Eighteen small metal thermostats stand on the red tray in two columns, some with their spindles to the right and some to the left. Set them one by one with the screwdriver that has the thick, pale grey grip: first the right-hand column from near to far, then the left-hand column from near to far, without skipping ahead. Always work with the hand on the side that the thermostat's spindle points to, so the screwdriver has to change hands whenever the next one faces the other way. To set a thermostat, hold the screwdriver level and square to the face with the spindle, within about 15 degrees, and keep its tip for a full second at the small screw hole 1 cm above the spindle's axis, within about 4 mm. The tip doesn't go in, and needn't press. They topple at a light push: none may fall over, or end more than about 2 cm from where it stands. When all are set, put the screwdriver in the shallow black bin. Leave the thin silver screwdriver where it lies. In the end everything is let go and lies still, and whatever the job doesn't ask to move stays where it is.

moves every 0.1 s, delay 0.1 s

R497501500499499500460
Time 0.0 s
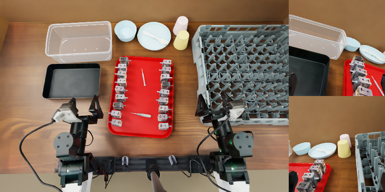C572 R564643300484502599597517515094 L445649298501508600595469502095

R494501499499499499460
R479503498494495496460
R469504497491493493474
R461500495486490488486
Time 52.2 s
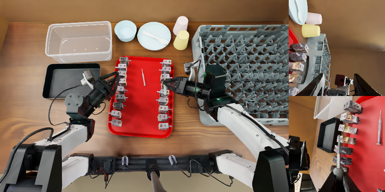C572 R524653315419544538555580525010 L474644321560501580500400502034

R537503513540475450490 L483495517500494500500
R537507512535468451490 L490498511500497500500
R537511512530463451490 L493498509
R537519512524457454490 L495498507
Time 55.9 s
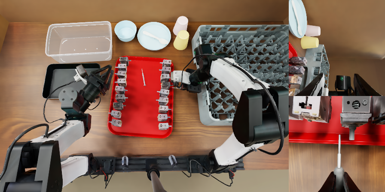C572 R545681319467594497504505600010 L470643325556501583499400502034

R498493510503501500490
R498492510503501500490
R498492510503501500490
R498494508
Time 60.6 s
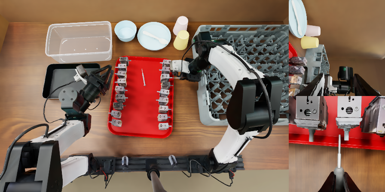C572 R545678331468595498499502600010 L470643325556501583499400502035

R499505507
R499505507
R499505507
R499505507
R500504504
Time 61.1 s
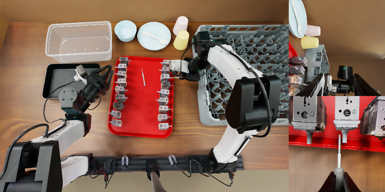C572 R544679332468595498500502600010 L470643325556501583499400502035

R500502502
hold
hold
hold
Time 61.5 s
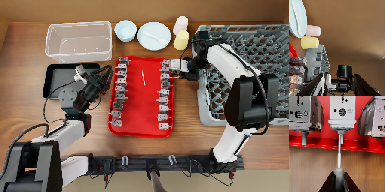C572 R544679333468595498500502600010 L470643325556501583499400502035

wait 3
R499500501
R497500501
R497500501
R496501501
R497501501
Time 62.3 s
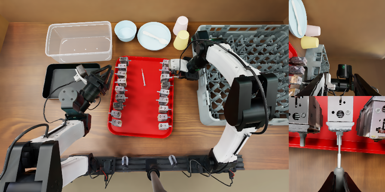C572 R544680333468595498500502600010 L470643325556501583499400502035

hold
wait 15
R502497499
R504494500
R512481500501501501490
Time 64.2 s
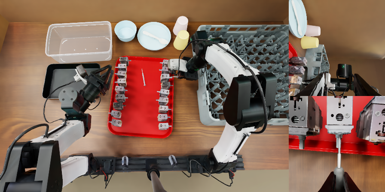C572 R543680333468595498500502600010 L470643325556501583499400502035

R520468501
R514457501505516507490
R504447503509530513490
R486447495507541521490
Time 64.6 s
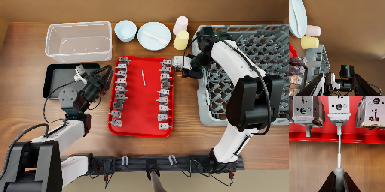C572 R547671334465594504511500599010 L470643325556501583499400502035

R474455488501546528490
R469468483492547536490
R467476480487546541490
R464479478482541545490
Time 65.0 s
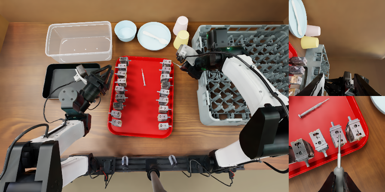C572 R540659335448579533555501583010 L470643325556501583499400502035

R463479476478537548490
R463481476474531551490 L502501499
R464485475471525552490 L503501498
R464489474467518552490 L513503492500503500500
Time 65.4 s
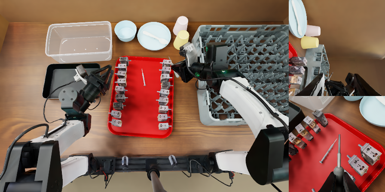C572 R528653333429553547570540559010 L470643325556501583499400502035

R464492473463513552490 L523505486500506500500
R463494472460506549490 L538508476500513500500
R463500472456500547490 L547512468499518500500
R463508473454495542490 L550514465499520500500
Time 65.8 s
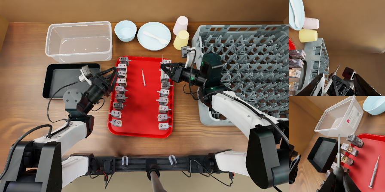C572 R515645330414520546541581542010 L479643321563500577500400500035

R463512473453492537490 L550516464498521500500
R468511476459491528490 L543518469497518500500
R474510480464491520490 L535519473496514501500
R485508486474494512490 L523516479496509501500
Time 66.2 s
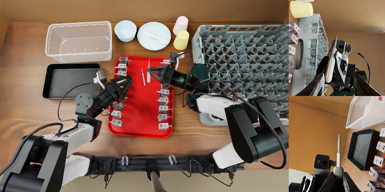C572 R503646325406503534508599512010 L492644313576498565499400499035

R492505490483497507490 L515514484496506501500
R498502494491499504490 L508512489497503500500
R500502495496499502490 L506511491497502500500
R502503496 L504513491496502501500
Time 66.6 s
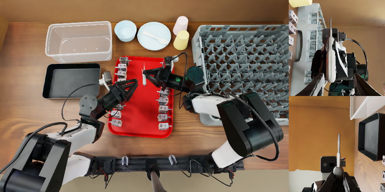C572 R501647323405502531501600499010 L495645311578498562499400498035

R502502496 L504513491496502501500
R502501496 L504512491496502501500
R502501496 L504512492496502501500
R502502496 L503509494497502500500
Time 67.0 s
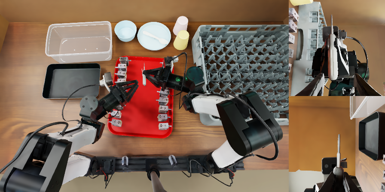C572 R501647323405501531501600498010 L496646310579499561499400500035

R502503496 L502506497
R502502497 L501504498
R502501499
hold
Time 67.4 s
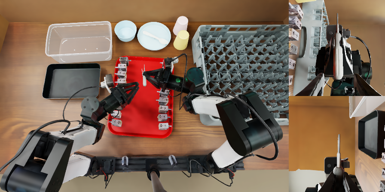C572 R501648322405502530501600497010 L496648309579501561500400501035

hold
hold
L504500502
L508500505
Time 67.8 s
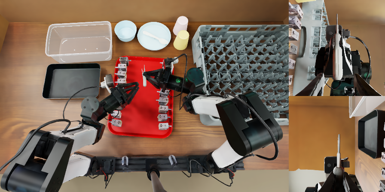C572 R501648322405502530501600498010 L496648309580501561499400502035

L513499511
L516495517500499500500
L515491521
L513491521502498499500
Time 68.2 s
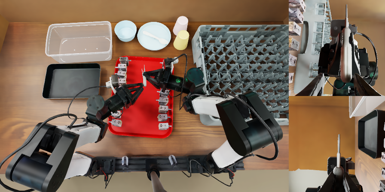C572 R501648322405502530501600498010 L502649310581502558500400504035

L508494517
L504494513
L502492511502498499489
L501492510502498500489
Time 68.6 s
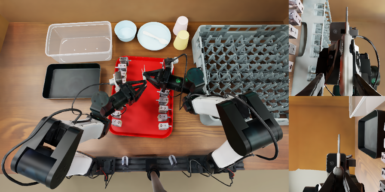C572 R501648322405502530501600498010 L503650312581503558500400505030

L501491509502498500494
L500492508
R499498500 L500492508503498499500
R499498500 L500492506503498499500
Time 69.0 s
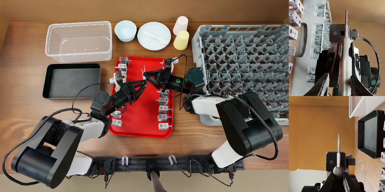C572 R501648322405502530501600498010 L504650314581503559500400505024

R500498500 L500494504502499500476
R500498501 L500496502501500500476
R500498501 L500498501501500500490
R500498500 L500498501501500500490
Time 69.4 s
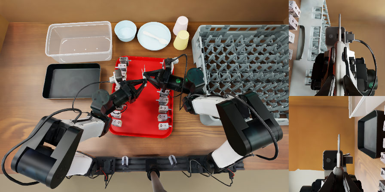C572 R501648322405502531501600498010 L504648315580502559500400503010

R500498500 L500498501501500500490
R500498500
R500498500
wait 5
R500500500500500500525
R500500500499500500525
R500500500499500500517
L499502499
